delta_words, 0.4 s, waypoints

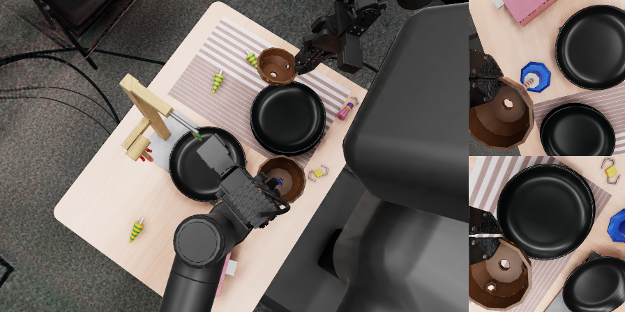R 159 895 416, -37 91 -18, -93 -36 10, 5. L 62 810 85, 17 98 12, 74 -21 64, 5. Camera 1058, 0 98 21, 100 0 0

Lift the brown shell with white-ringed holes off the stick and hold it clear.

R right 0 tipaway 0 close 5 L down 12 near 2 tipnear 1 tipright 1 close 5
